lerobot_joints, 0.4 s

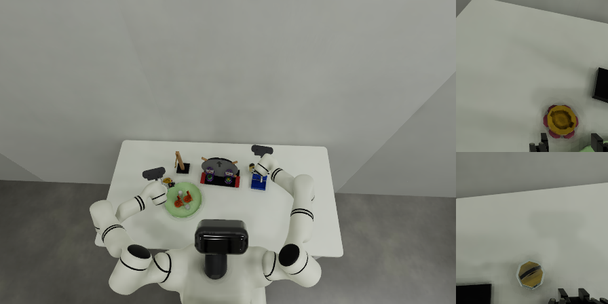R joints 66 90 -151 -53 65 53 59, 495 -209 69, 36 -7 -93, -18 -98 0, 18. L joints -39 -84 143 84 -30 -58 -81, 432 282 61, 48 12 -87, 26 -97 0, 55. Camera -86 -41 1330, 49 0 -87, -2 -100 -1
{"right_j1.pos": 65.5, "right_j2.pos": 90.2, "right_j3.pos": -151.1, "right_j4.pos": -52.6, "right_j5.pos": 65.1, "right_j6.pos": 52.6, "right_j7.pos": 59.4, "right_grip.pos": 30, "left_j1.pos": -39.1, "left_j2.pos": -84.2, "left_j3.pos": 142.8, "left_j4.pos": 84.1, "left_j5.pos": -29.8, "left_j6.pos": -57.5, "left_j7.pos": -80.9, "left_grip.pos": 92}

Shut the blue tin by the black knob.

{"right_j1.pos": 63.8, "right_j2.pos": 86.1, "right_j3.pos": -152.7, "right_j4.pos": -65.2, "right_j5.pos": 60.4, "right_j6.pos": 55.4, "right_j7.pos": 69.0, "right_grip.pos": 19, "left_j1.pos": -39.1, "left_j2.pos": -84.2, "left_j3.pos": 142.8, "left_j4.pos": 84.1, "left_j5.pos": -29.8, "left_j6.pos": -57.5, "left_j7.pos": -80.9, "left_grip.pos": 93}
